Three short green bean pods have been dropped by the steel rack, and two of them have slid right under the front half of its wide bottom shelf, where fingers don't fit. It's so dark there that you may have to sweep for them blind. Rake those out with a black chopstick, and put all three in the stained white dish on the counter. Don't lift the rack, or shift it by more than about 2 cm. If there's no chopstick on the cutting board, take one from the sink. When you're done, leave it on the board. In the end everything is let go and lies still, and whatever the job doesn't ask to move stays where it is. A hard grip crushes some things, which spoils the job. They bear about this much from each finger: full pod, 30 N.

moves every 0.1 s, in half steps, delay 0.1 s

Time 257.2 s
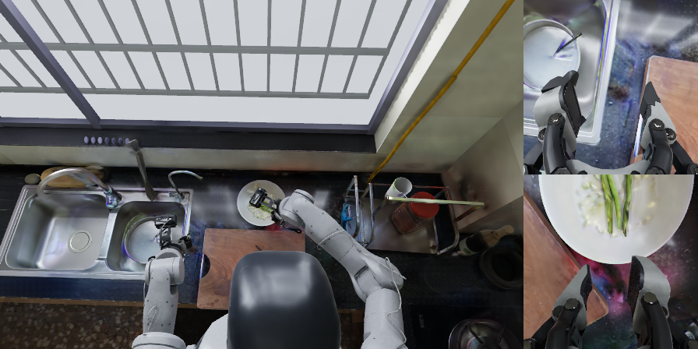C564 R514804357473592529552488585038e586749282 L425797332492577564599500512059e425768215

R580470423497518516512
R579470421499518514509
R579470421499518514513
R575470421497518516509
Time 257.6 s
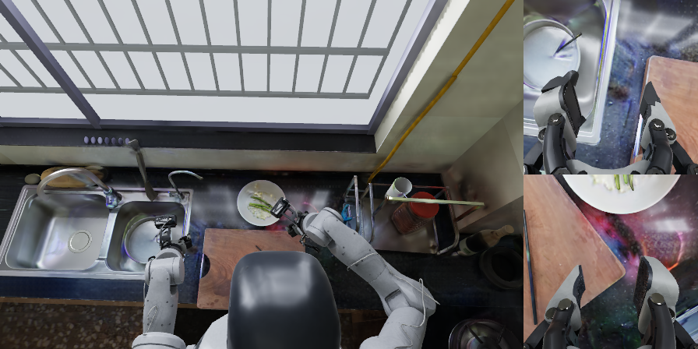C564 R528797342466588533563496577053e605751268 L425797332492577564599500512059e425768215

R550484453499512508505
R525500484
R506502495
hold
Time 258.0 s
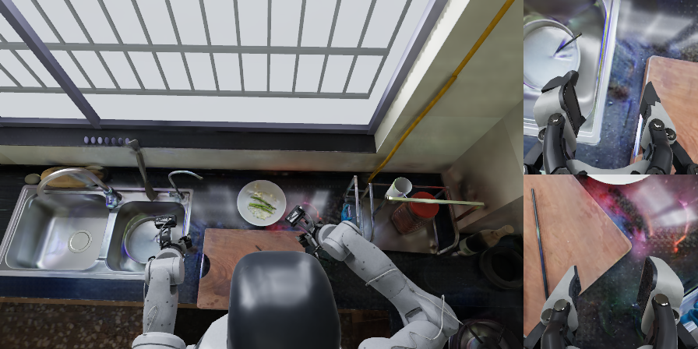C564 R536794334463586534568500573059e615749258 L425797332492577564599500512059e425768215

hold
hold
hold
hold
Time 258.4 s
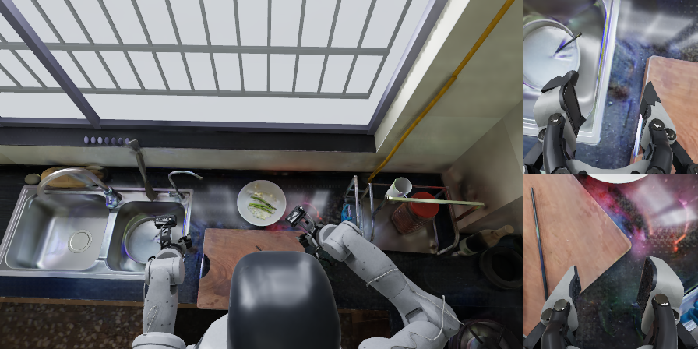C564 R536794334463586534569500573059e615749258 L425797332492577564599500512059e425768215

hold
hold
hold
hold
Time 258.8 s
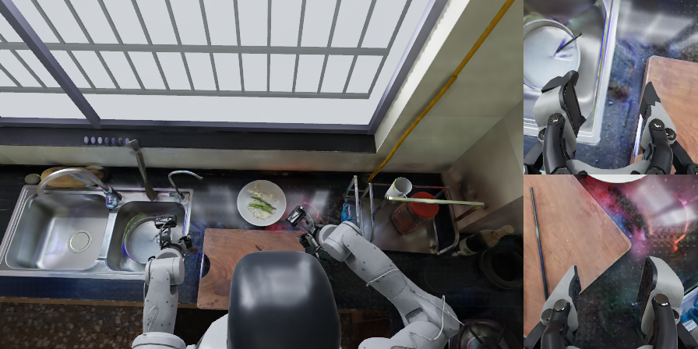C564 R536794334463586534569500573059e615749258 L425797332492577564599500512059e425768215

hold
hold
hold
hold
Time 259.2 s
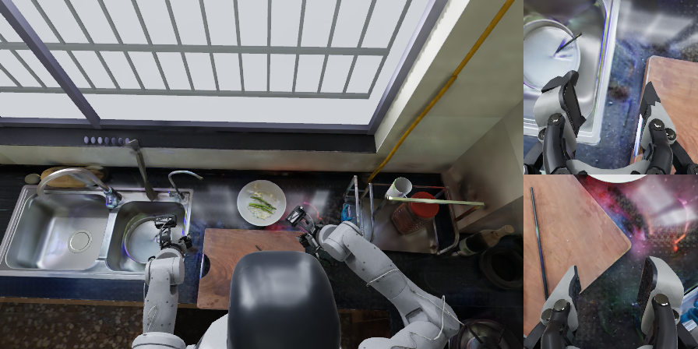C564 R536794334463586535569500573059e615749258 L425797332492577564599500512059e425768215

done
